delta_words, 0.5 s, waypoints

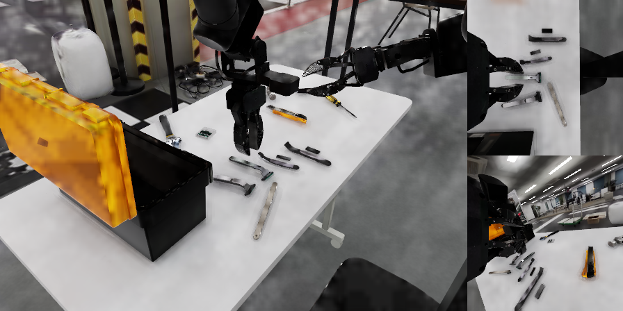R 185 345 815, -93 36 6, 33 89 -32, 33. L 37 475 721, 8 99 -7, -64 -1 -77, 27. Camera 544, 0 57 82, 100 0 0

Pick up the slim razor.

R up 2 away 1 tipaway 0 open 1 L right 6 down 50 tipaway 0 open 1
